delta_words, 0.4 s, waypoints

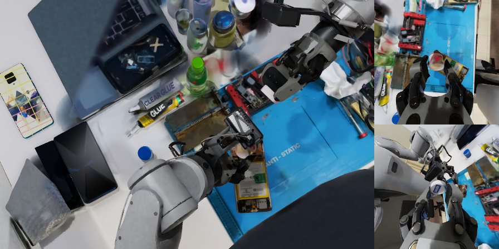R 151 718 220, -68 32 -66, -22 77 60, 36. L 111 860 142, 62 67 42, 60 -5 -80, 35. Camera 953, 0 98 22, 100 0 0

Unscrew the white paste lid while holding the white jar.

R right 0 tipaway 0 close 36 L left 12 up 68 away 7 tipaway 3 ccw 6 tipright 23 close 35
